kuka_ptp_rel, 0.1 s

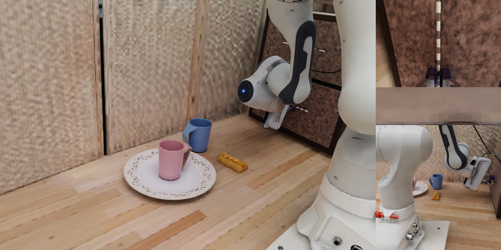R joints 3 27 -33 -135 -101 128 117, 383 -388 147, -7 -95 -30, -2 -30 95, 5. Camera -153 626 505, 68 -62 -41, -64 -76 9

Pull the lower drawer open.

PTP_REL {A1 0.97, A2 -0.63, A3 0.72, A4 -0.95, A5 1.05, A6 -1.18, A7 0.11}
GRIP(0.0)
